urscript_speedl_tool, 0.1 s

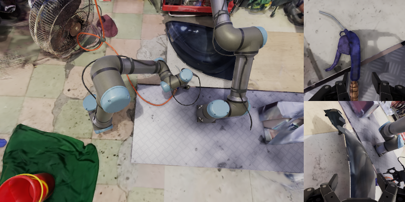R 499 807 781, 12 68 -73, -48 -61 -64, 88. L 224 1012 401, 10 98 18, 88 0 -48, 54. Camera 1067, 0 96 26, 100 0 0

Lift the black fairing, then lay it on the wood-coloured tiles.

speedl(in_tool([-0.018, 0.005, 0.021, -0.13, -0.04, -0.05]), a=5) # right
rq_move(0) # right
speedl(in_tool([0.007, -0.016, 0.016, 0.00, 0.00, 0.00]), a=5) # left
rq_move(98) # left
